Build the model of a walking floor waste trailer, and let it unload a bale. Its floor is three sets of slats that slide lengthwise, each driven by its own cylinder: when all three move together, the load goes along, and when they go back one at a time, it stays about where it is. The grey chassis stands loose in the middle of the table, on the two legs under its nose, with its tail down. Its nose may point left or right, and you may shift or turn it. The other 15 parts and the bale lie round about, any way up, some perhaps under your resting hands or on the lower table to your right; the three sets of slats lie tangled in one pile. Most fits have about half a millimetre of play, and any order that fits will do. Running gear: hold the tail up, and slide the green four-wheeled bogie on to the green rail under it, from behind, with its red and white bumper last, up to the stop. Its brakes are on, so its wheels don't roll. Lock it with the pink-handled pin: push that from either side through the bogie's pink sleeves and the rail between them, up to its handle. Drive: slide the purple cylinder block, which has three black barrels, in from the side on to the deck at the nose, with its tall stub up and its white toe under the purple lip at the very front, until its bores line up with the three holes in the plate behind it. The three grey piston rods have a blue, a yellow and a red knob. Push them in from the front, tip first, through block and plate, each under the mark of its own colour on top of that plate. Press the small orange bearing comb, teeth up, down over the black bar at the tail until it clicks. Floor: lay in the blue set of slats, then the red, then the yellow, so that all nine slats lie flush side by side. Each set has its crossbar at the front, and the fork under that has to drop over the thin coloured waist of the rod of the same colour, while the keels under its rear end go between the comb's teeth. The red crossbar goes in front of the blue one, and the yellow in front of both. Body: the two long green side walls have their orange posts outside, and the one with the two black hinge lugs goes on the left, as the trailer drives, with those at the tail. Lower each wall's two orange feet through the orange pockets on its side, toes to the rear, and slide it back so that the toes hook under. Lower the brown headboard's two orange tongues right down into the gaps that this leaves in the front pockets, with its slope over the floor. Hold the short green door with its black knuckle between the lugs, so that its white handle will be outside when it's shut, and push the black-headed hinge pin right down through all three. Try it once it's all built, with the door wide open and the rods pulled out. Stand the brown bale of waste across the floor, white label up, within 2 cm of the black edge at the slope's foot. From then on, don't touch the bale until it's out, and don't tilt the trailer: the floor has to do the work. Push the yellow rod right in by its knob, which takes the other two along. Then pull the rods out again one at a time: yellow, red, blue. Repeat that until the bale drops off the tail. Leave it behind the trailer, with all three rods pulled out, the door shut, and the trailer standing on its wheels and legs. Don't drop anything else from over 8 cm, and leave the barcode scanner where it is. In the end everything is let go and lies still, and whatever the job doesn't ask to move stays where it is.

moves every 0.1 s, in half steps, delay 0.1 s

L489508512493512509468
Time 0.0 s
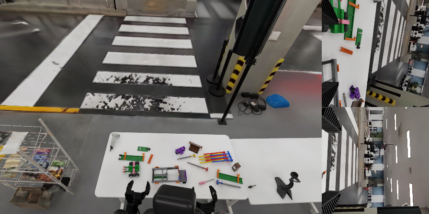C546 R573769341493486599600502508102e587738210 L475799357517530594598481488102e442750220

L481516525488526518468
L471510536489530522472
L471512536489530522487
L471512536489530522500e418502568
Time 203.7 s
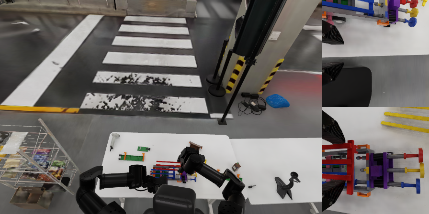C546 R545812385476597502494501400070e609746322 L515819342551586499497500400034e412728321

R466528484e484506504
R477520491e489502506
R487518496
R494520499
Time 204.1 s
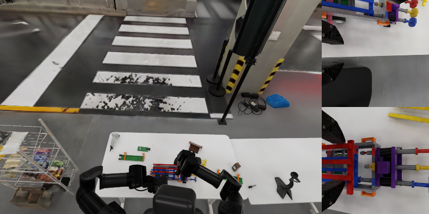C546 R539817383475597502496501400070e606748322 L515819342551586499497500400034e412728321

R495522497
R495520495
R495518495498498500490
R495518495
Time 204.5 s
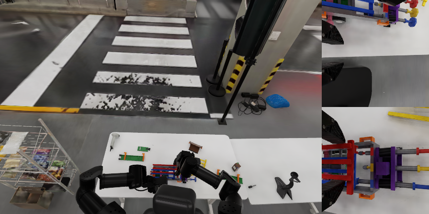C546 R539820383476597502496501400070e605749322 L515819342551586499497500400034e412728321

R495518497
R495514495
R495508495
R495504497
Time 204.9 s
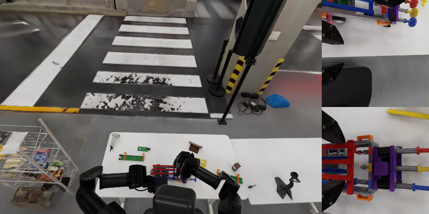C546 R539822383476597501497501400070e604749321 L515819342551586499497500400034e412728321

R495504497
R497504496
R497502496
hold
hold
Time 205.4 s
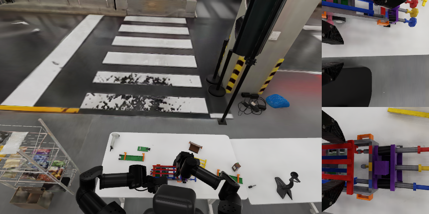C546 R538822383476597501497500400070e604750321 L515819342551586499497500400034e412728321

hold
R500506500
R498512500
R500514500
R500514500
R500516500
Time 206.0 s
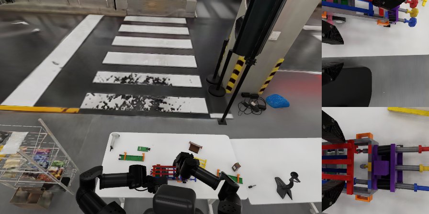C546 R538824383476597501497500400070e604750321 L515819342551586499497500400034e412728321

R500514500
R500508500
hold
hold
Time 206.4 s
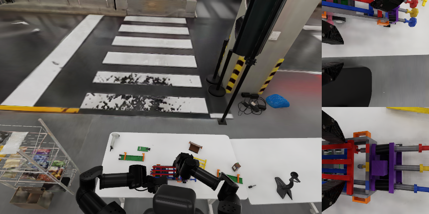C546 R538827383476597501497500400070e603751320 L515819342551586499497500400034e412728321

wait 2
R500504500
R500508500
R500510500
R500510500
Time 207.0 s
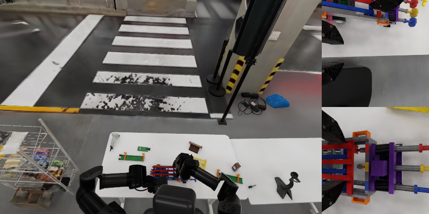C546 R538828383476597501497500400070e603751320 L515819342551586499497500400034e412728321

R500510500
R500510500
R500506500
R500500500
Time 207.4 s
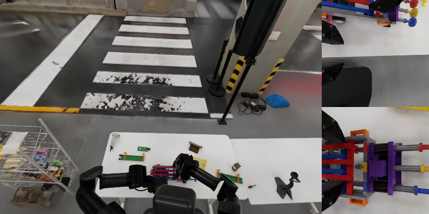C546 R538829383476597501497500400070e602752320 L515819342551586499497500400034e412728321

hold
R500498498
R500498500
R500500500500500500523
R502500500500500500523
R502500500500500500521
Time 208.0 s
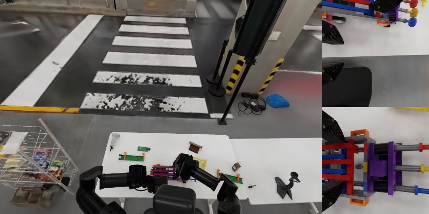C546 R538829383475597501497500400076e603752320 L515819342551586499497500400034e412728321

R502500500500500500511
R510470499
R516442498
R511454507e512492500
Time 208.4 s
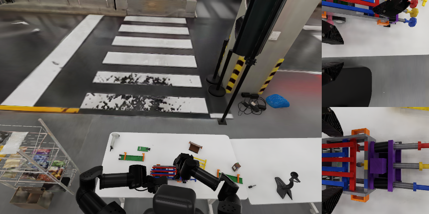C546 R539826382475597500497499400092e604751320 L515819342551586499497500400034e412728321

R503482508e502502498
hold
hold
hold
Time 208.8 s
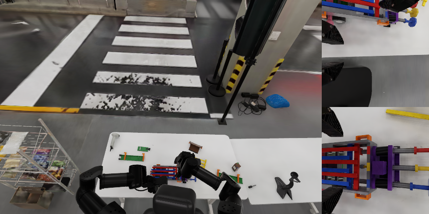C546 R540822383476597501497501400092e605750320 L515819342551586499497500400034e412728321

hold
R526492513500506498500
R552484525500510498500
R563480536499514496500
R564486538499514496500
R566494538499514496500
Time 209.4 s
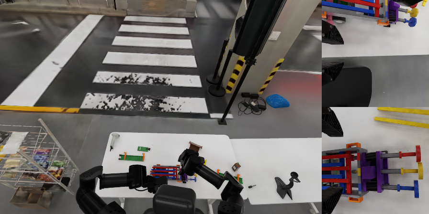C546 R548819387477597502491500400092e608748320 L515819342551586499497500400034e412728321

R567498535499514496500
R565502534499512496500
R567506535499512496500
R567508535499514496500
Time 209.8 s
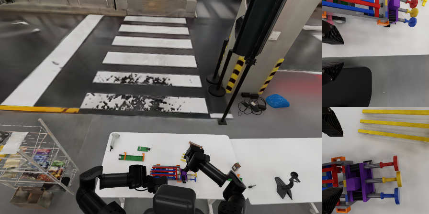C546 R560820393479598503482499402092e610746321 L515819342551586499497500400034e412728321

R566508538501514496500
R568508537501514496500
R565508534499514496500
R565512534499514496500
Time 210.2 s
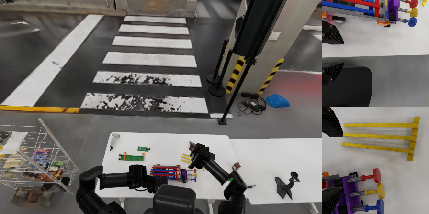C546 R573822400482598504474499404092e611744322 L515819342551586499497500400034e412728321

R563518536499514496500
R555518531499512496500e483504508
R533510520500508498500e486506504
R524514513500506500500
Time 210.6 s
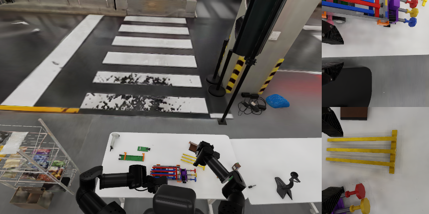C546 R584825406485599505466500406092e609743324 L515819342551586499497500400034e412728321

R526518513500506500500
R526516515
R520510513500504498500
R516508512
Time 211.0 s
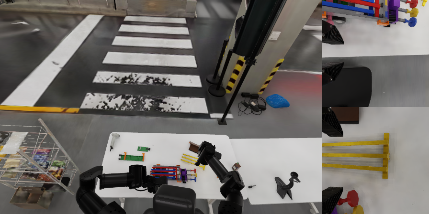C546 R589829408485599505463499407092e607744325 L515819342551586499497500400034e412728321

R514508510502504498500
R515508508
R511506507
R511506509500502500500
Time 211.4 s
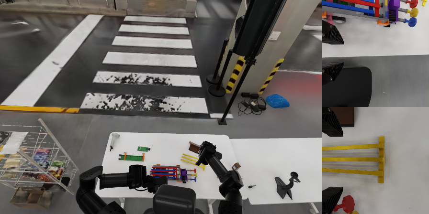C546 R591830409486599505461500408092e606743326 L515819342551586499497500400034e412728321

R509504509
R507500505
R503498504
R501498504e494506499
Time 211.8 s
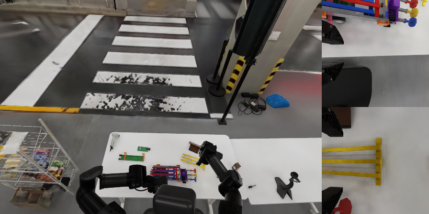C546 R593831410486599505460499408092e605743327 L515819342551586499497500400034e412728321

R501498504
hold
hold
R504498501
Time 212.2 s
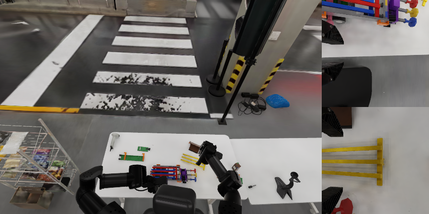C546 R592831410486599505460499408092e604744327 L515819342551586499497500400034e412728321

R504498501
hold
hold
hold
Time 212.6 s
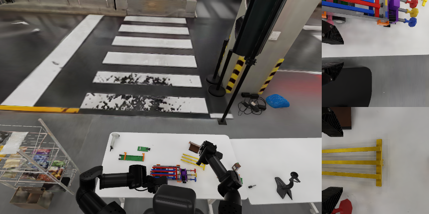C546 R593831410486599506460500408092e604744327 L515819342551586499497500400034e412728321

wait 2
R496520501500500498500
R492536501
R488538500
R494528501498502498500
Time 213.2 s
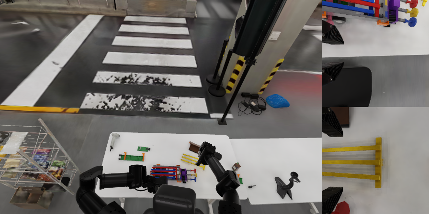C546 R592836411487599506460500408092e601744328 L515819342551586499497500400034e412728321

R496522501
R496518503
R498512502
R496510503
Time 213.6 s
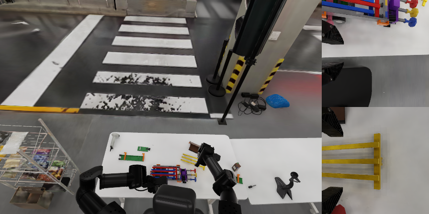C546 R591840410488599505459500409092e597744329 L515819342551586499497500400034e412728321

R496512503
R494514501
R496514501
R496510503
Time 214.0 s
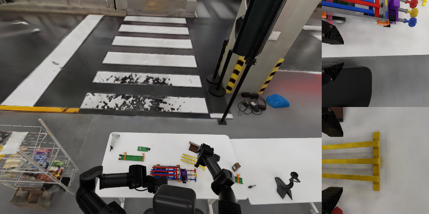C546 R591842411488599505459500409092e595744330 L515819342551586499497500400034e412728321

R498504502
hold
hold
hold
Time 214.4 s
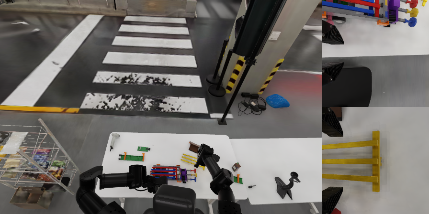C546 R591843411488599505459499409092e594744331 L515819342551586499497500400034e412728321

hold
R498500500500500500460
R500500500500500500460
R500500500500500500460
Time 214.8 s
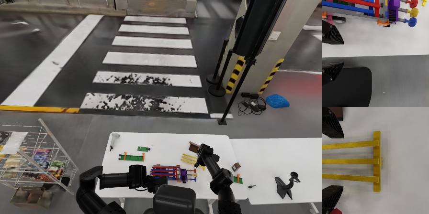C546 R591843411488599505459500409079e594744331 L515819342551586499497500400034e412728321

R500500500500500500460
R500500500500500500460
R500500500500500500460
R500500500500500500460
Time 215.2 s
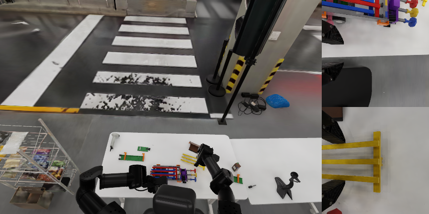C546 R591843411488599505459500409070e594744331 L515819342551586499497500400034e412728321

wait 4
R498472498
R496446499
R479422495502494502490
R457414484502490502490
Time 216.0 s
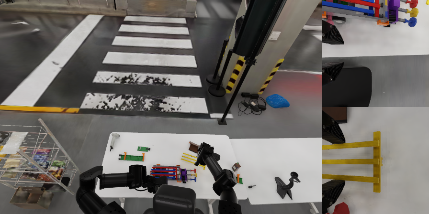C546 R590836410488599504459499409070e599744329 L515819342551586499497500400034e412728321

R436416474505486503490
R423420468505484505490
R427442466503486504490
R435460470503488504490
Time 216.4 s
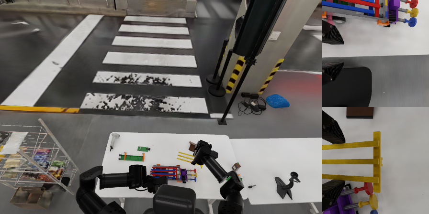C546 R577820405485599505467499406070e607745324 L515819342551586499497500400034e412728321

R439472468501488504490
R463482481500492502490
R461486481502492502490e509486507
R448482475502492502490e509484509
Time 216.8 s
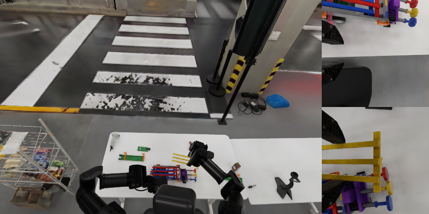C546 R567816399482598504473499404070e608745323 L515819342551586499497500400034e412728321

R435476470502486502490
R457484482502490502490
R457486480500492502490
R448482475500492502490
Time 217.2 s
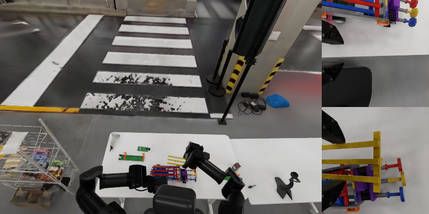C546 R557813394481598503479499402070e608744324 L515819342551586499497500400034e412728321

R429478469501488504490
R455484482503490504490e497490510
R455492482503490504490e495492509
R450496476502490502490
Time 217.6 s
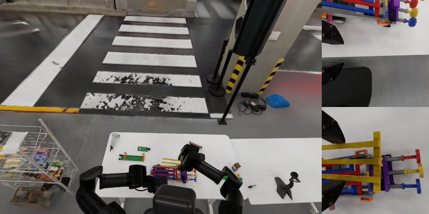C546 R546810389478598502486499401070e606744325 L515819342551586499497500400034e412728321

R431500467503488504490
R455500480502492502490
R463516481500494502490
R461528481500494502490
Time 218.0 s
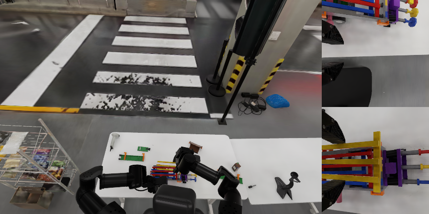C546 R536810385477597502492500400070e603745326 L515819342551586499497500400034e412728321

R456532476500492502490
R467526482500494502490
R476518489500496502490
R487518494
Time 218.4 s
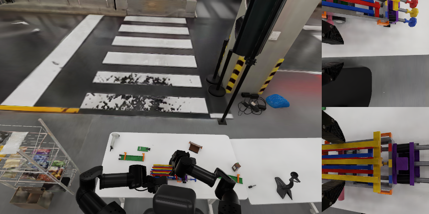C546 R529815381475597501496500400070e599748325 L515819342551586499497500400034e412728321

R495520497
R500520498
R498518498
R496514501
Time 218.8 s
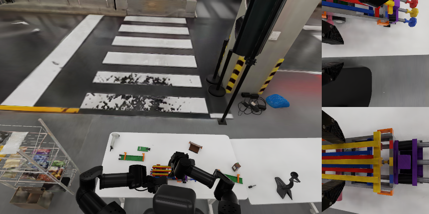C546 R528819380475597501497500400070e598750324 L515819342551586499497500400034e412728321

R498514500
R498514500
R498510500
R498504500
